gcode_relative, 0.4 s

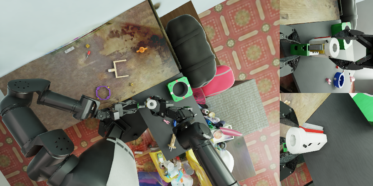R 352 17 81, -31 40 -86, -80 -60 1, 63. L 277 76 38, 65 -58 -49, -67 -75 0, 28. Camera 416 173 819, -8 -7 -99, 66 -75 0

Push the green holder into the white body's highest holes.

T1 G91 G1 X-0.3 Y-0.1 Z0.2 A-0.1 B0.0 C-15.7 S21.7
T2 G91 G1 X0.0 Y0.0 Z0.0 A0.0 B0.0 C0.0 S0.0
